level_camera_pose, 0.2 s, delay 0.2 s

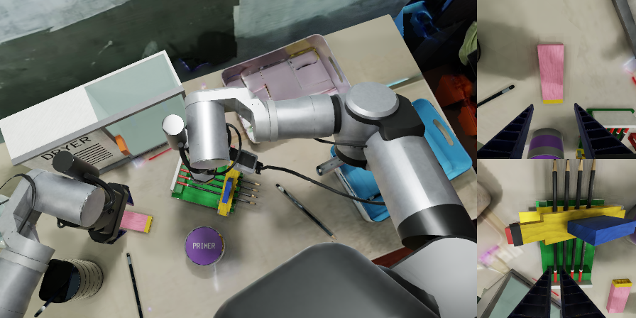R -75 900 212, -1 100 0, -25 0 -97, 13. L -257 907 94, 6 100 0, 21 -1 98, 60. Camera 982, 0 97 25, 100 0 0
R481725303499600500475500403013 L436727274506600500521499598060

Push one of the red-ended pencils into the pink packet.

R482732303500600501473501404012 L437735273506600499522500598060
